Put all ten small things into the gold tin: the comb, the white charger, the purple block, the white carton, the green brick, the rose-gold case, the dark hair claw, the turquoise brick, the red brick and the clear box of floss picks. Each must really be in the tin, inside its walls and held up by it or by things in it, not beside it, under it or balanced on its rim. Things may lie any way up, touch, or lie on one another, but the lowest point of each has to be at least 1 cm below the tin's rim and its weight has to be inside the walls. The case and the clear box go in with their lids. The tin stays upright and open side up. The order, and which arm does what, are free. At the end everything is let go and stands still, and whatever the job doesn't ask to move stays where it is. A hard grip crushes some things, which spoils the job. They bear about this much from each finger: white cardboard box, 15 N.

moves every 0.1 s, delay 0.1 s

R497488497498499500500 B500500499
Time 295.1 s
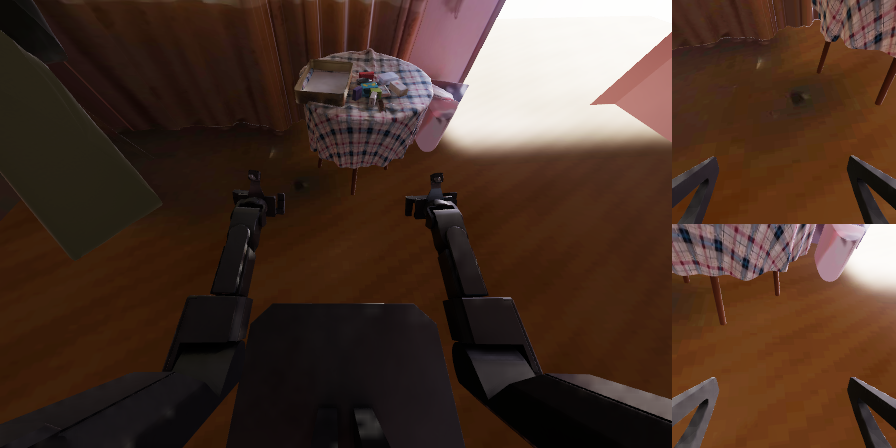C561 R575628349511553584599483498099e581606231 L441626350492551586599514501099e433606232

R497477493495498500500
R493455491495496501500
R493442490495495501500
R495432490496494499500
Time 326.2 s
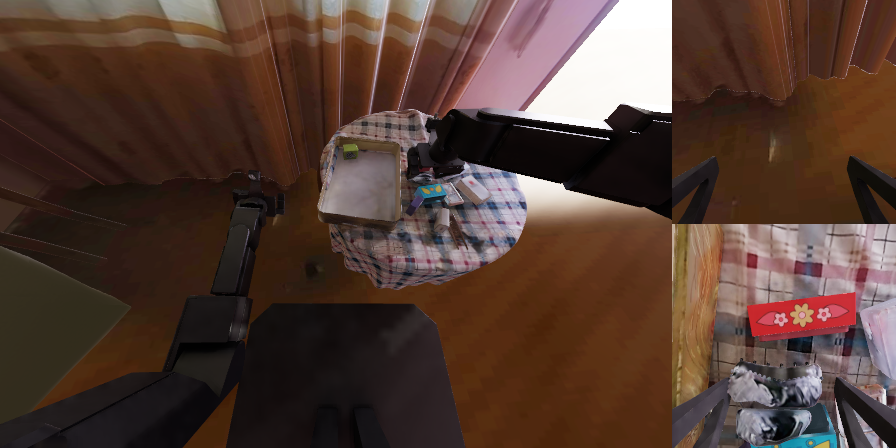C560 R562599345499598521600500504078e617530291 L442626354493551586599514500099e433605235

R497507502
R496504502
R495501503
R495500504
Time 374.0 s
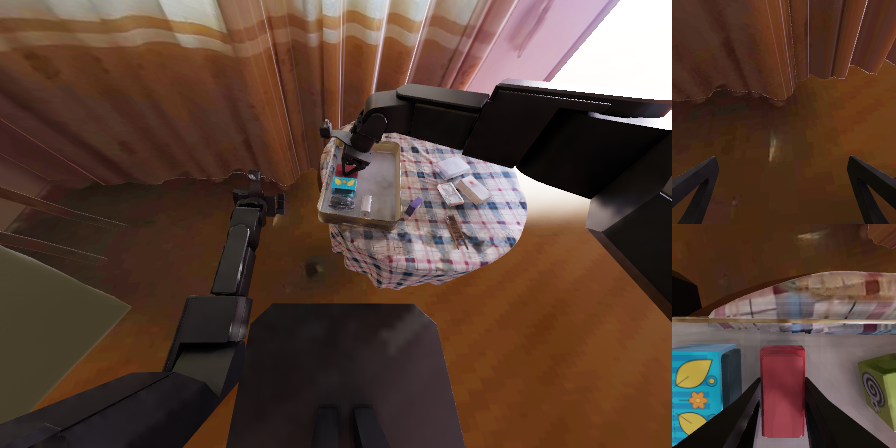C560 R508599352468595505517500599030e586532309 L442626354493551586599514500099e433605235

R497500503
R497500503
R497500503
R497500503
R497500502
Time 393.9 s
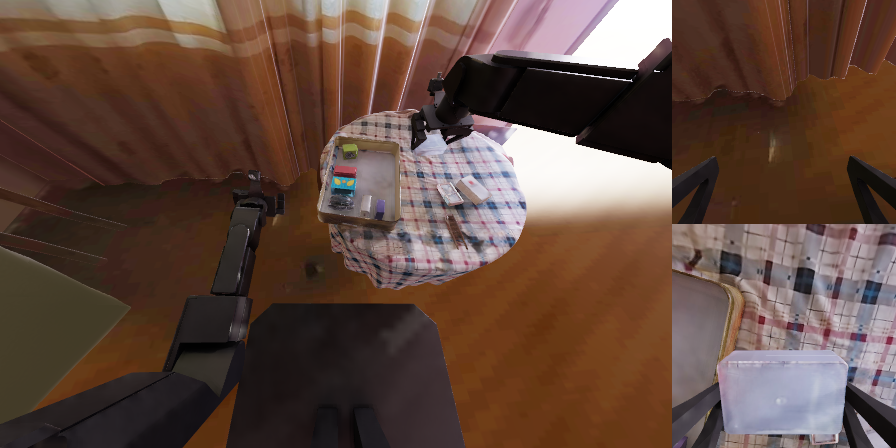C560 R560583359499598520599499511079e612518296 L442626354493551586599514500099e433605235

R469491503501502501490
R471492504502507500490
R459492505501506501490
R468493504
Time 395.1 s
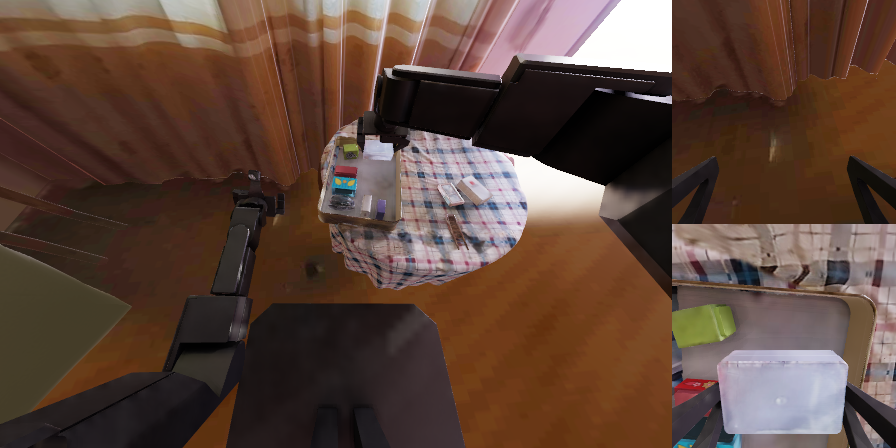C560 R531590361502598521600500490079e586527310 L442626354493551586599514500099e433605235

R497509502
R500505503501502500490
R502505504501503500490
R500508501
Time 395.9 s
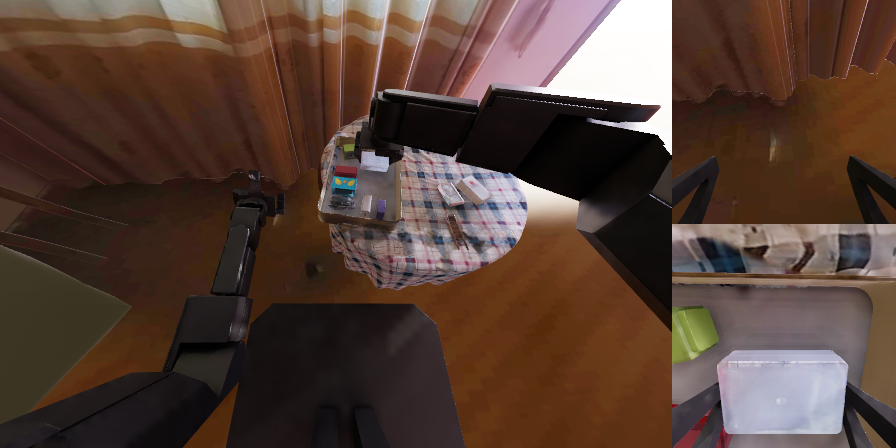C560 R531599361504598521599500484079e584534309 L442626354493551586599514500099e433605235

R499503501
R500500502
R501499502
R501499502
R501499502
R501499502
hold
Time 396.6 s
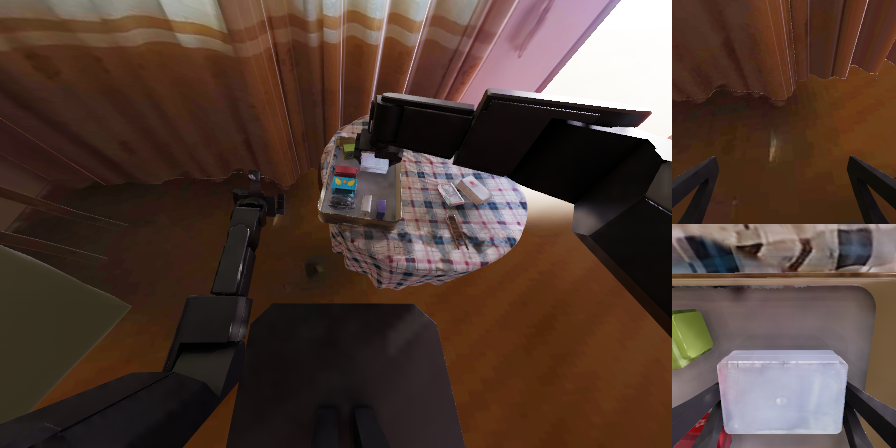C560 R531600361504598521599500483079e583535309 L442626354493551586599514500099e433605235

hold
hold
hold
R499499500500500500514
R500499500500500500509
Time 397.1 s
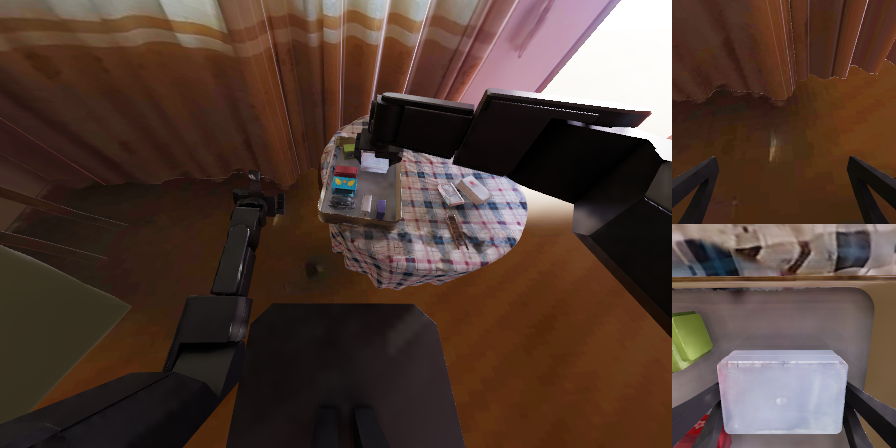C560 R531600361504598521599500483081e583535309 L442626354493551586599514500099e433605235

R500499500500500500506
hold
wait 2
R500487500
R500475500
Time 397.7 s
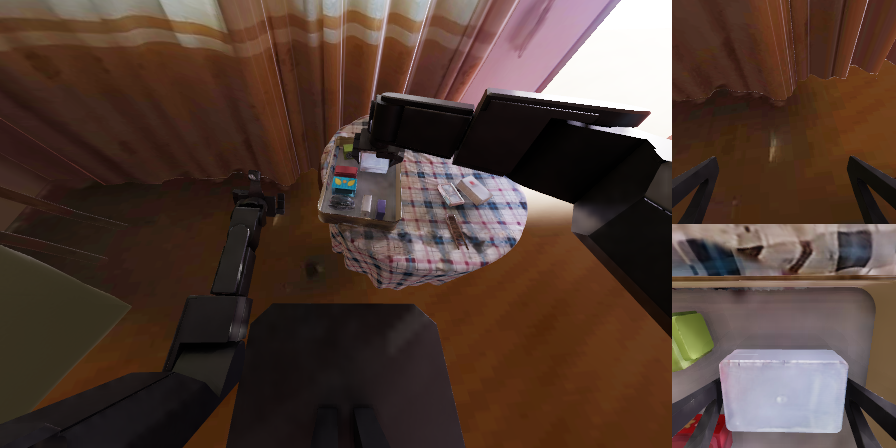C560 R531600361504598520599500483088e583534309 L442626354493551586599514500099e433605235

R504456501501498500500
R509441503503496500500
R525456498503495499500
R540478492501494499500
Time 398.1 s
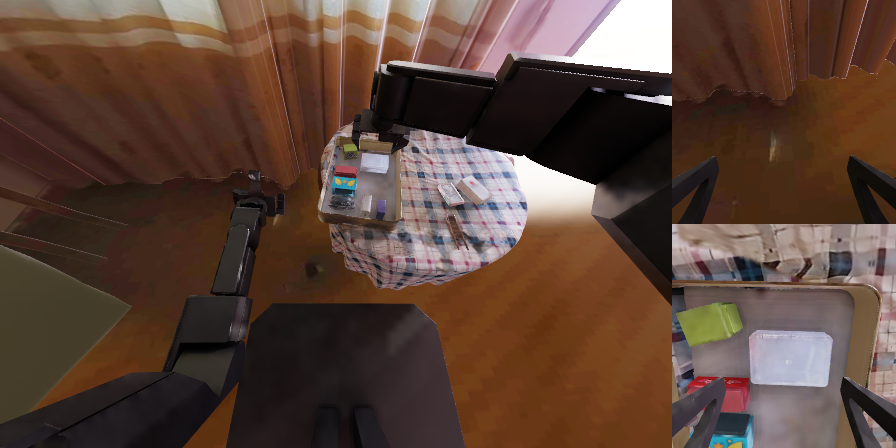C560 R531583361502597522599501487088e588525309 L442626354493551586599514500099e433605235

R546492485499493499500
R533495489500496499500
R529495489500496499471
R530495488500493499471
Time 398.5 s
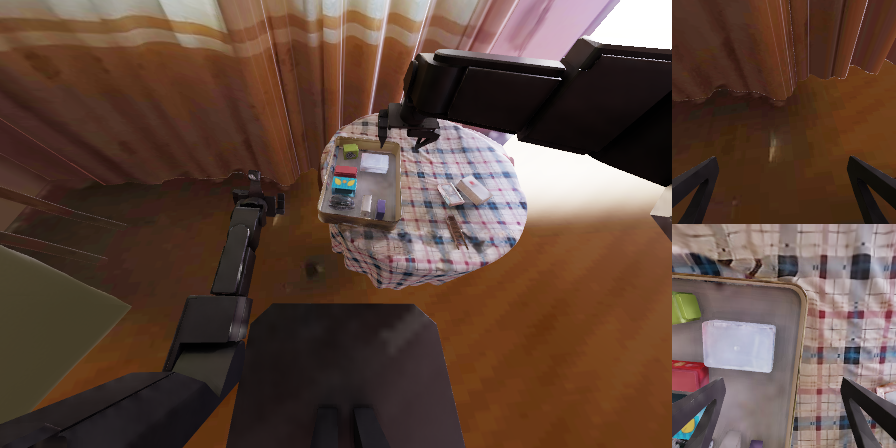C560 R543582356500598521600501496075e602521303 L442626354493551586599514500099e433605235

R542495486501493499484
R537494491501497499500
R533495489500496499500
R532495488501493499500
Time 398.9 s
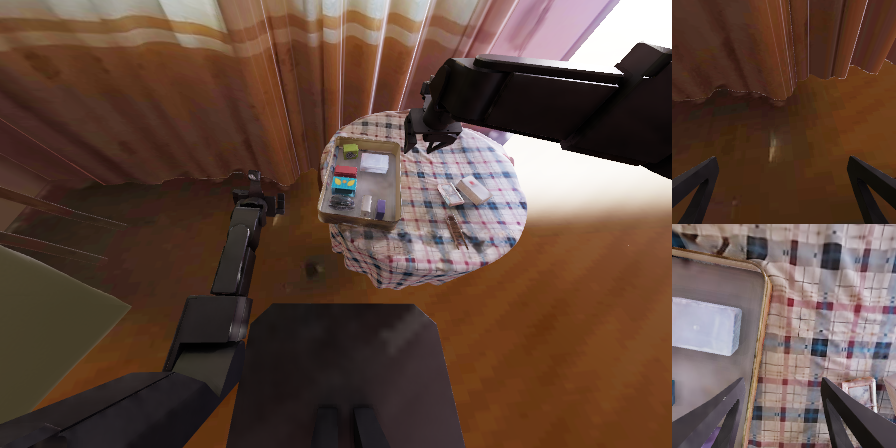C560 R554582352498598520600501505058e613520295 L442626354493551586599514500099e433605235

R542495486501494499500
R537495490501497499500
R533495490501497499500
R532495488501493499500
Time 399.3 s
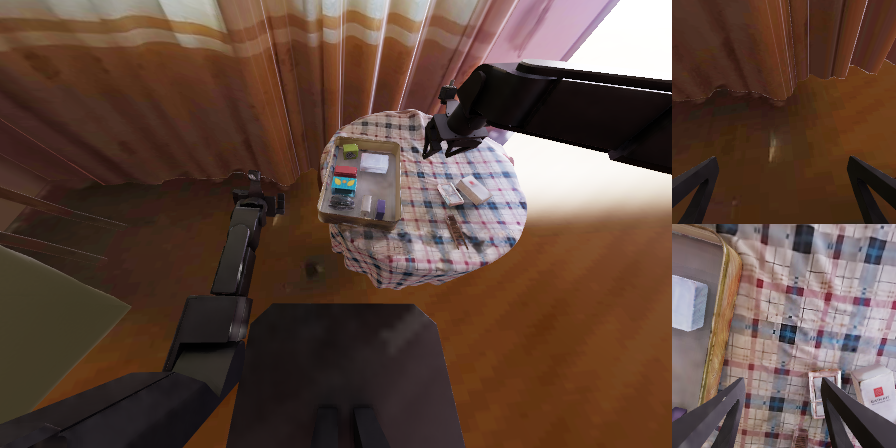C560 R566582347496598520599501514058e622518287 L442626354493551586599514500099e433605235

R542496486501494499500
R537496491501498499500
R533496490500497499500
R533497488500494499500
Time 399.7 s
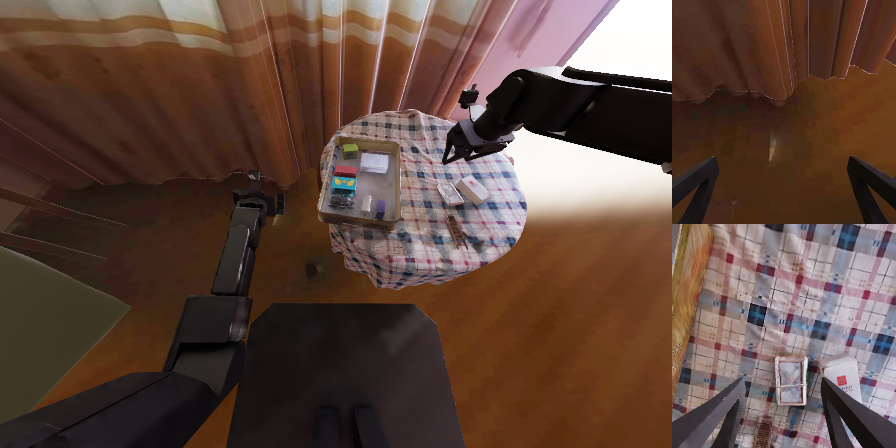C560 R577582343493598519597502524058e630517277 L442626354493551586599514500099e433605235

R544498487501495498500
R537497490
R529504492500499499500
R524509493501496500500
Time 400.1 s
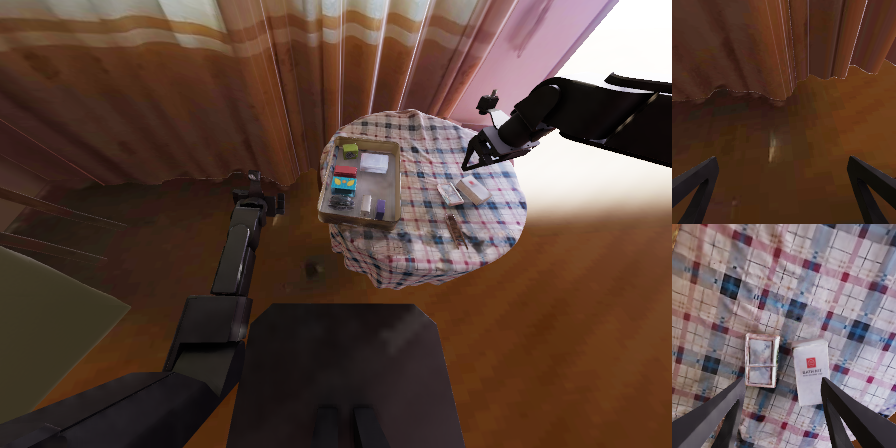C560 R587583339493598520595501531058e635515269 L442626354493551586599514500099e433605235

R529513491500498499500
R530514490498500499500
R519512491
R513511494499501499500
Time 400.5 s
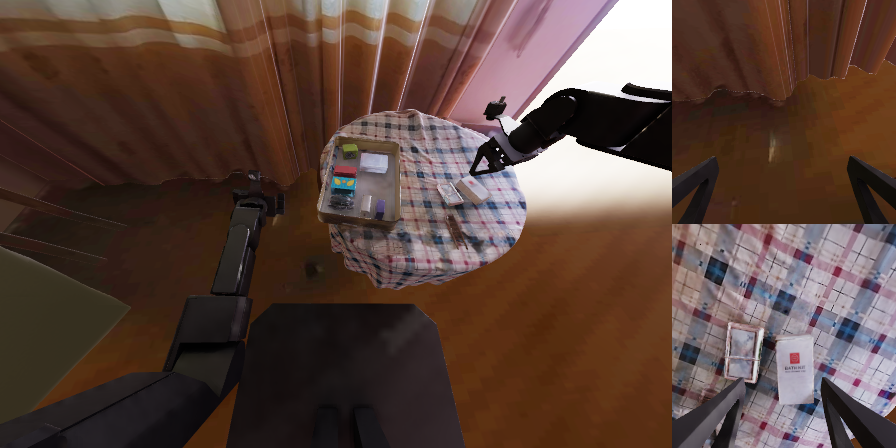C560 R593585338491597521593501537058e638515265 L442626354493551586599514500099e433605235

R510512495
R512515493498500499500
R512514493
R512512494498501499500
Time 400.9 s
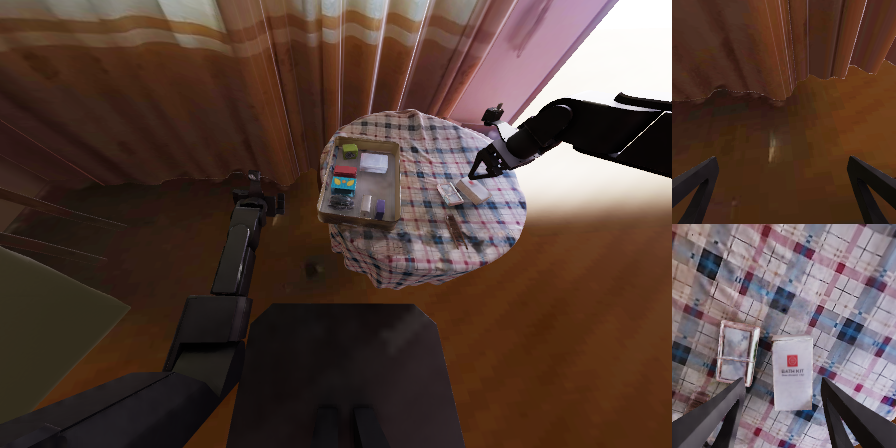C560 R593588338490597521592501539058e638516265 L442626354493551586599514500099e433605235

R511511494
R511511494498500499500
R510509494
R509507495
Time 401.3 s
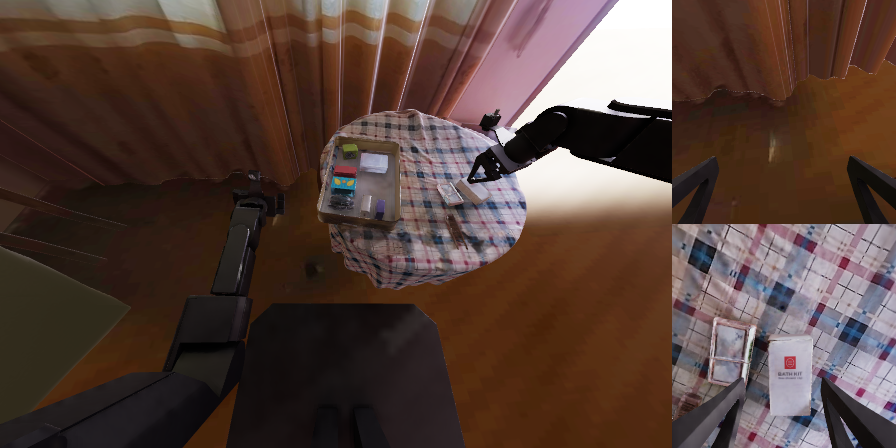C560 R594591337490597520591501541058e638517265 L442626354493551586599514500099e433605235

R508505495
R508504495
R508504495
R508504495
R507503496
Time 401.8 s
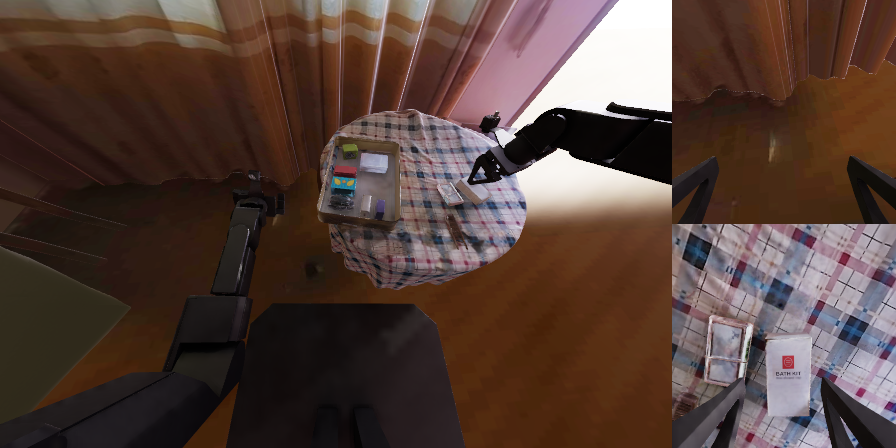C560 R595592337490598520591501541058e638517265 L442626354493551586599514500099e433605235

R505502498
R502501499
hold
hold
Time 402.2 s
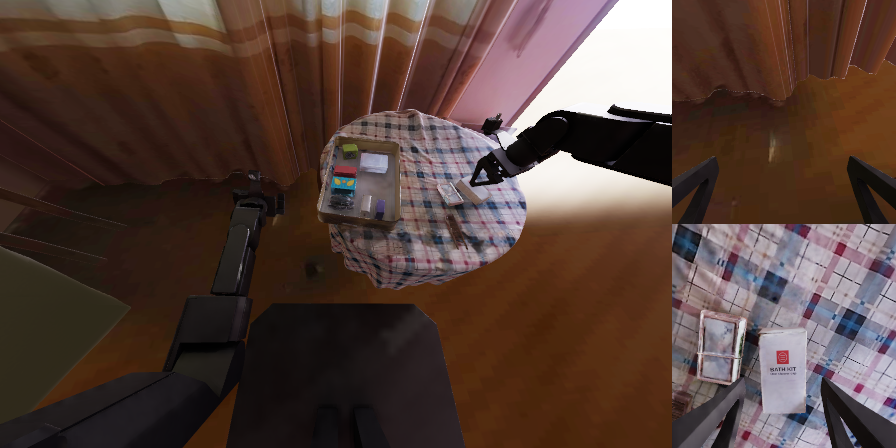C560 R596593336491598519592501540058e638517265 L442626354493551586599514500099e433605235

hold
R500503500
R500506500
R500508499
R500507500
R499505501
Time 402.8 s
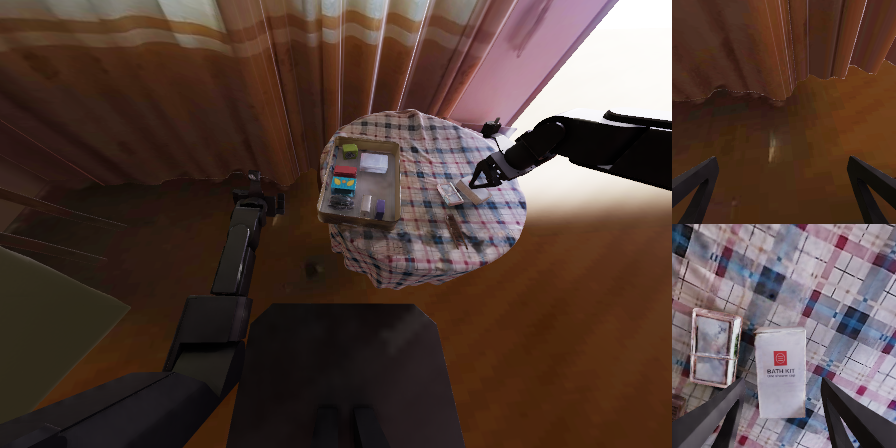C560 R597595336491598519592501540058e638517265 L442626354493551586599514500099e433605235

R498505501
R497507501
R496508501
R497508501
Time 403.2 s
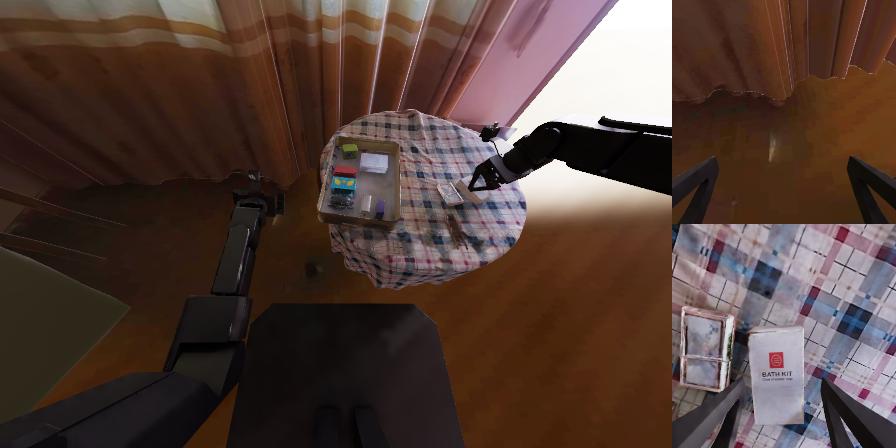C560 R598597336491598519592500539058e638518265 L442626354493551586599514500099e433605235

R496506502
R494506502
R493504502
R492502503
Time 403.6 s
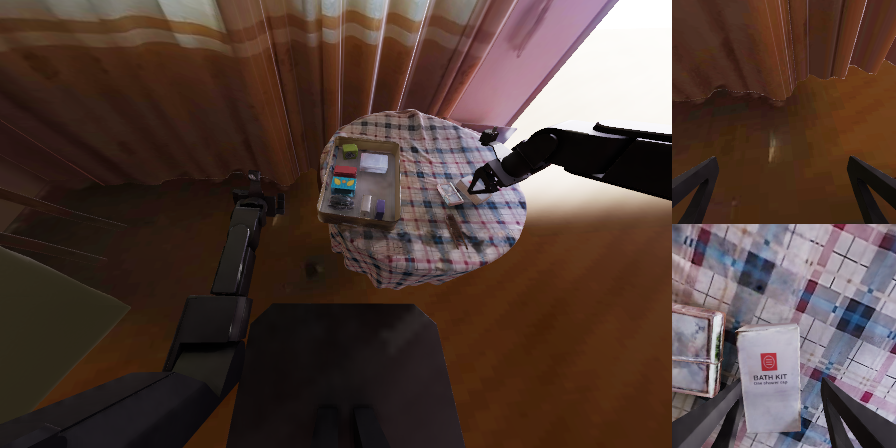C560 R599600335492598519592500538058e638519265 L442626354493551586599514500099e433605235

R492500503
R492500503
R492500503
R491500503
R493500503
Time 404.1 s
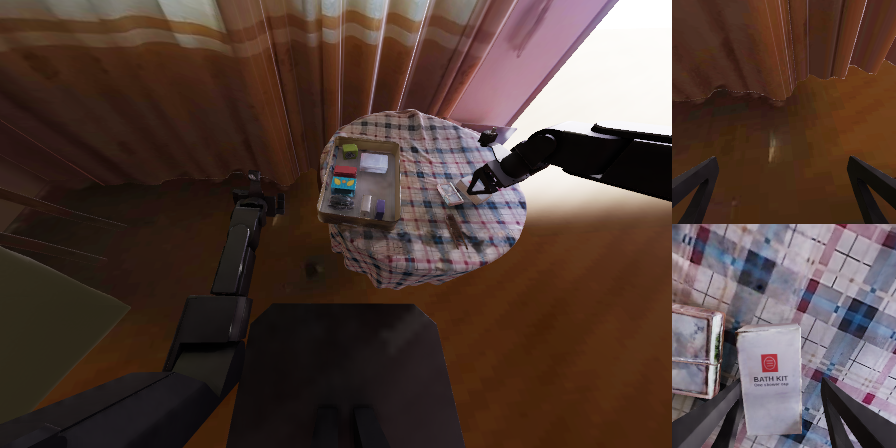C560 R598600336491598519592500539058e638519265 L442626354493551586599514500099e433605235

R496499502
hold
hold
hold
R500499501501500500480
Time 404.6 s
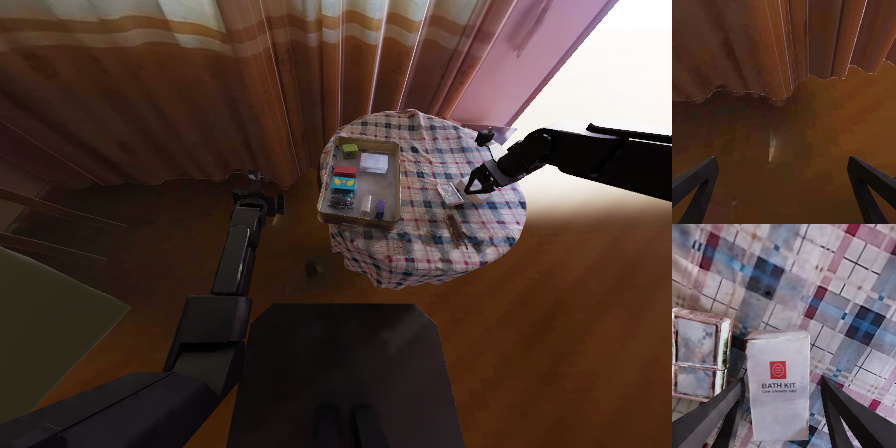C560 R597600336491598519592501540058e637519266 L442626354493551586599514500099e433605235

R500499500501500500480
R499499499500500500490
hold
hold
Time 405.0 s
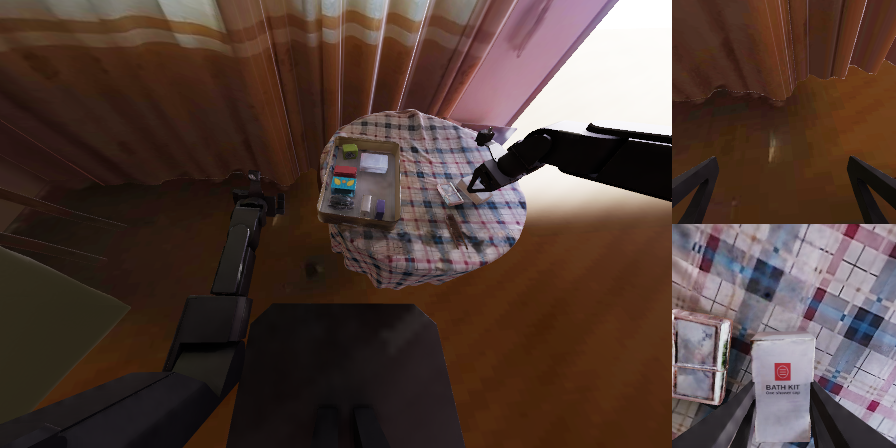C560 R597600336491598519592500540037e637519266 L442626354493551586599514500099e433605235

hold
R500499500500500500495
R501499500500500500495
hold
hold
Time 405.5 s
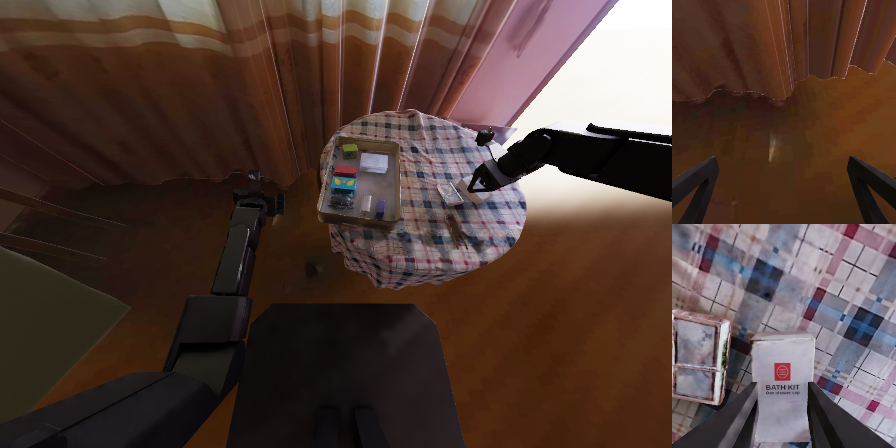C560 R597600336491598519592500540034e637519266 L442626354493551586599514500099e433605235

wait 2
R500490500
R500480500
R496462503
R493444508503501501500
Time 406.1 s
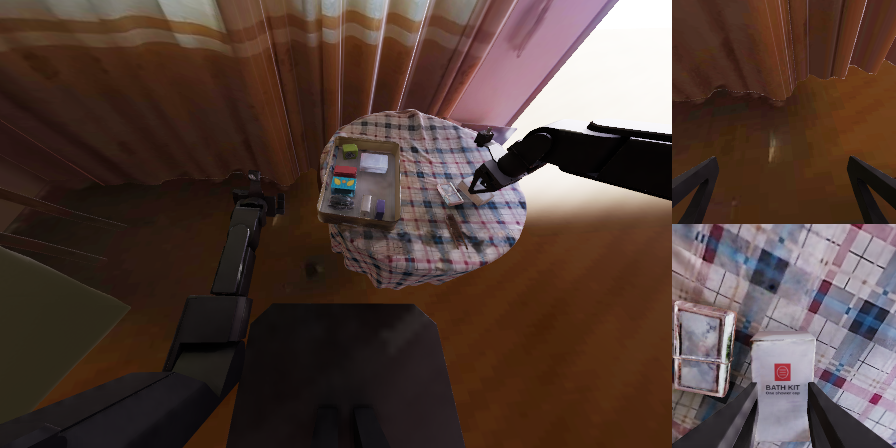C560 R596597334493599515591501541034e637518266 L442626354493551586599514500099e433605235

R478444517505502501500
R463455520504501501500
R452476519502497501500
R450486519503496501500
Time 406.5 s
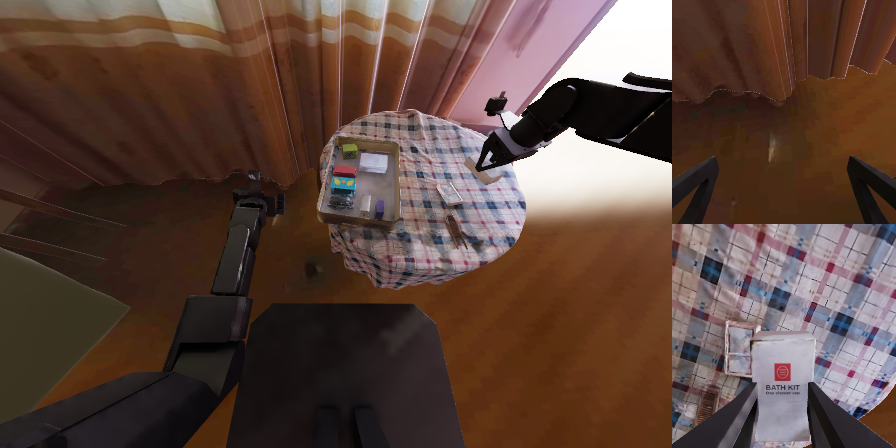C560 R587581341493598518593499537034e635514270 L442626354493551586599514500099e433605235

R458492516
R473492512
R472492514
R470491517502501501500
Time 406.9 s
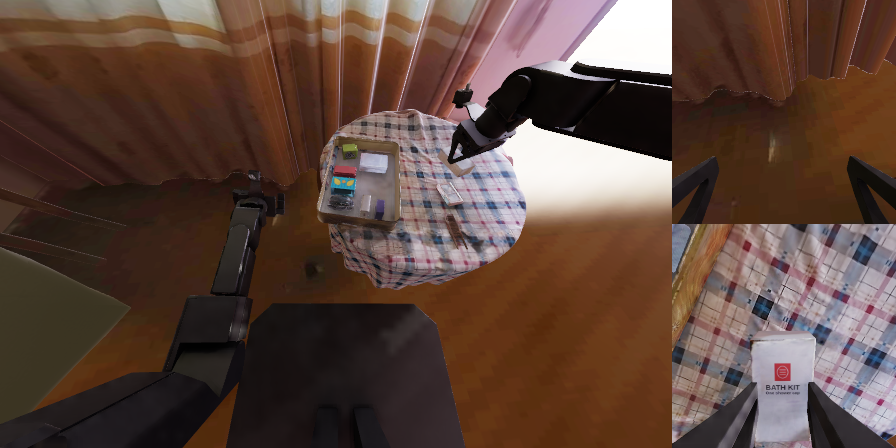C560 R576581344493598518593499538034e629515279 L442626354493551586599514500099e433605235

R461491520
R471491515
R474491515
R472491517
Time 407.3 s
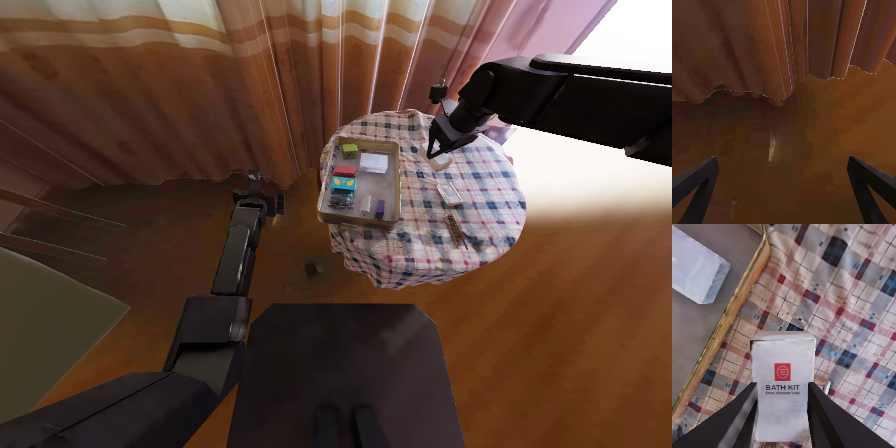C560 R564581348493598518592500538034e621516288 L442626354493551586599514500099e433605235

R463491520502501501500
R471491515
R474492515
R473492518
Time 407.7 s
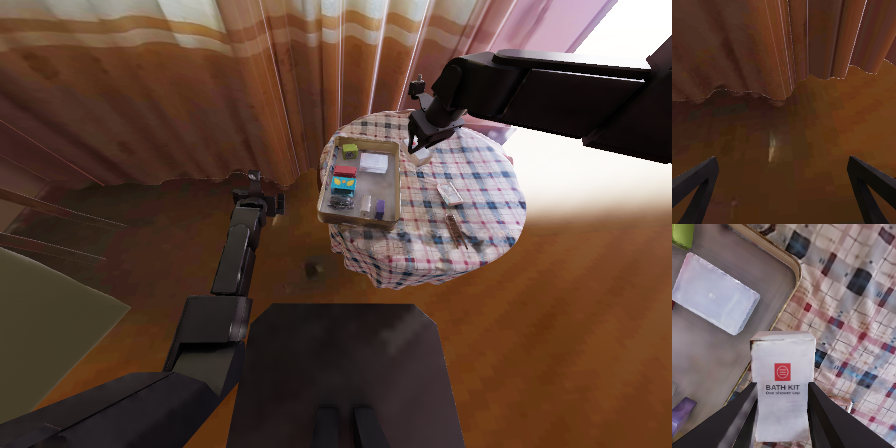C560 R553581353493598519593500537034e613517296 L442626354493551586599514500099e433605235

R463492520e466493523
R471492515e474491517
R478498515502501499500
R481507514
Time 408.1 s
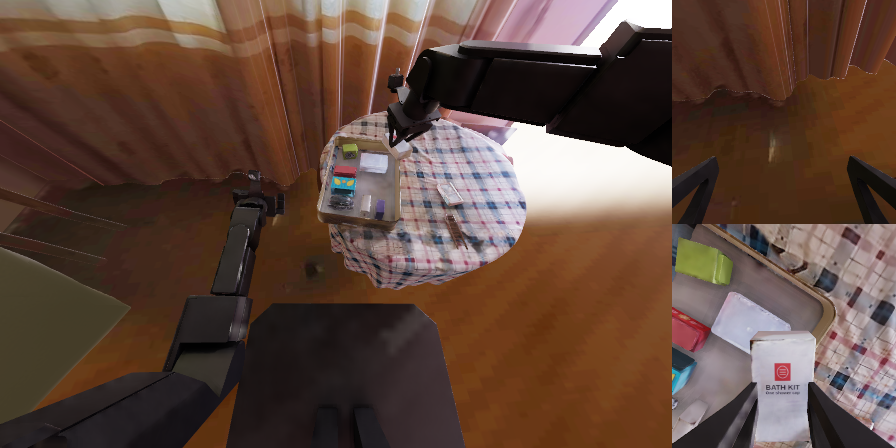C560 R541580358492598519593500537034e603517302 L442626354493551586599514500099e433605235

R477511513
R483508507
R495515502
R502518501
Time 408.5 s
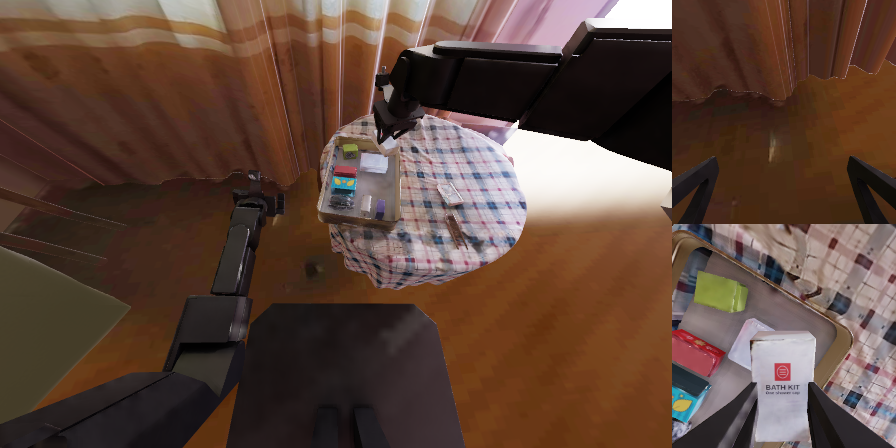C560 R535582363492597521593500536034e596517306 L442626354493551586599514500099e433605235

R500519499
R499516499
R497512500
R498511500
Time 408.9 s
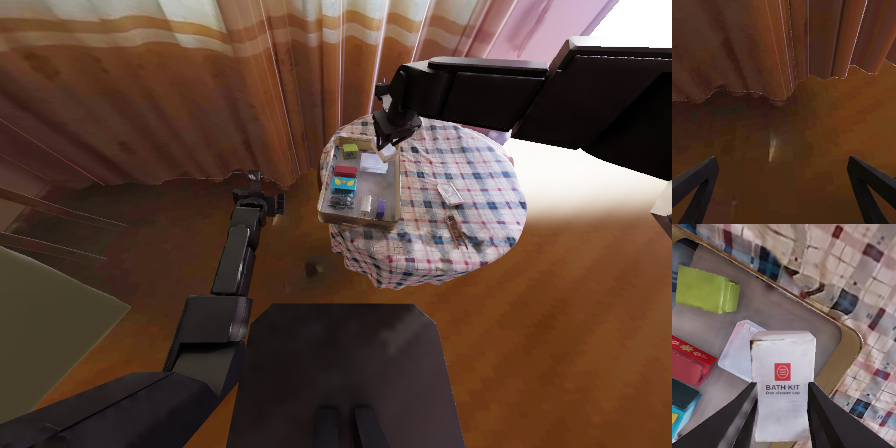C560 R535587363492598520594500535034e596520306 L442626354493551586599514500099e433605235

R499511500500501499500
R499512500
R498512499
R498509499
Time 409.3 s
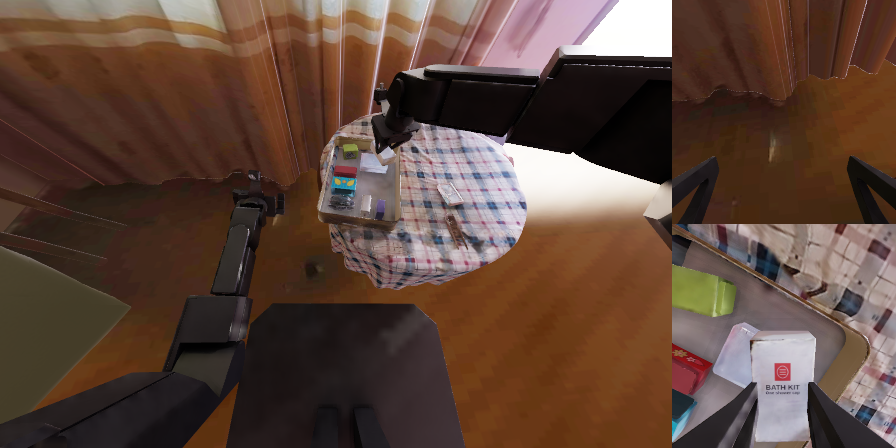C560 R535590363493598521594500534034e595522306 L442626354493551586599514500099e433605235

R499505499
R499503501
R499503501
R499503500
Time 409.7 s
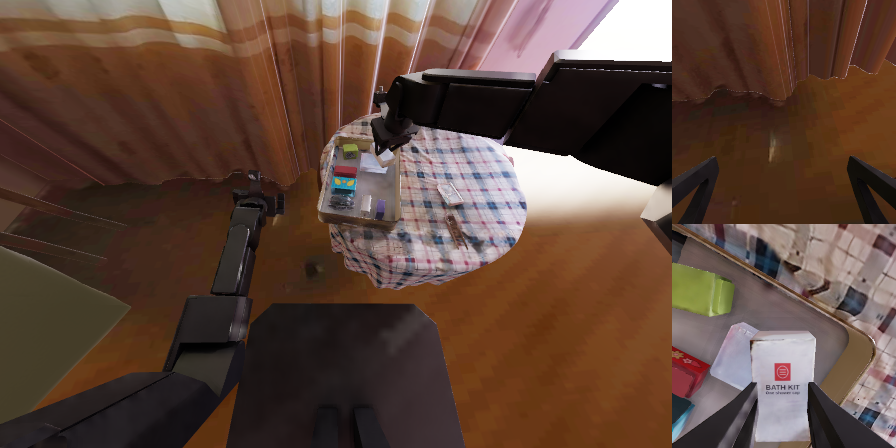C560 R535591363493598520594500534034e595523306 L442626354493551586599514500099e433605235

R498502500
R498502499
R499502500
hold
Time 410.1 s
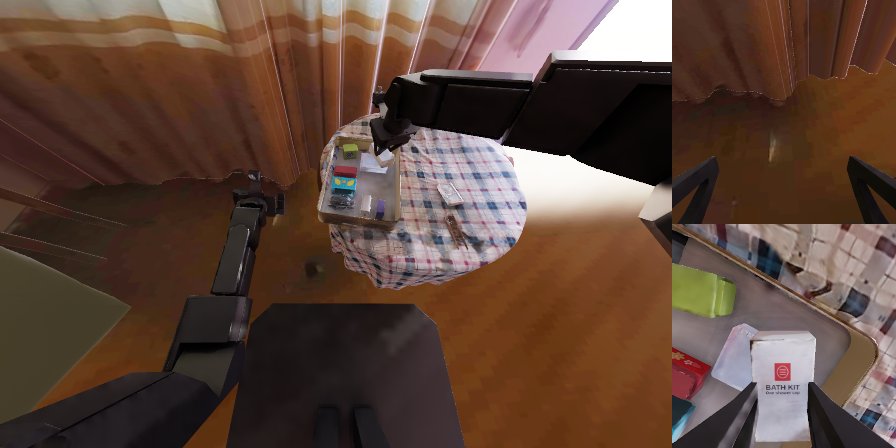C560 R534592363493598520594500534034e595523306 L442626354493551586599514500099e433605235

hold
hold
hold
R500499500500500500512
R500499500500500500512
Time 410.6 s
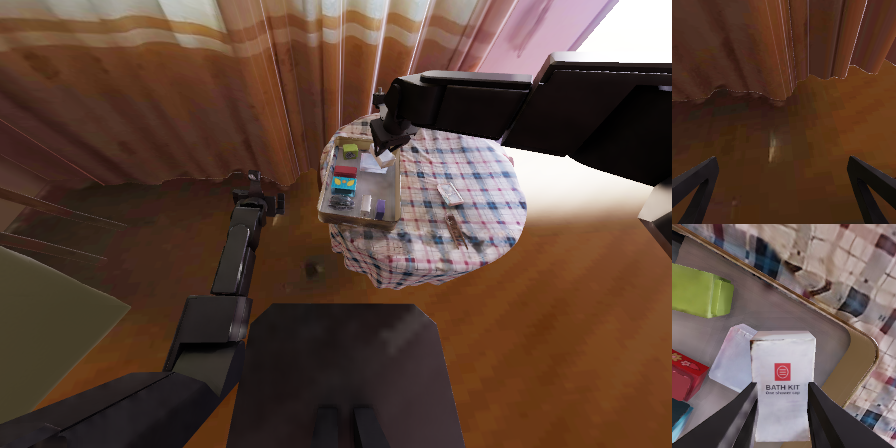C560 R535592363493598520594499534036e595523306 L442626354493551586599514500099e433605235

R500499500500500500508
hold
hold
hold
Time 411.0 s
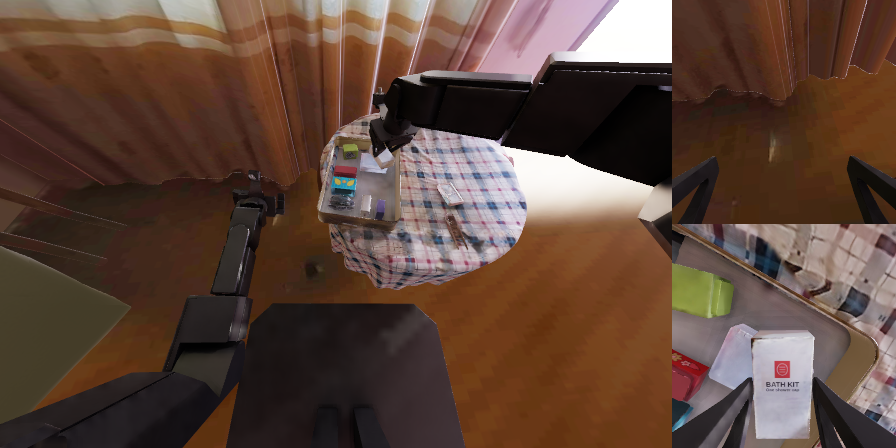C560 R535592363493598520594499534045e595523306 L442626354493551586599514500099e433605235

hold
R500488500
R501476499
R511470494500500501500
R522466490501501501500
R530473489
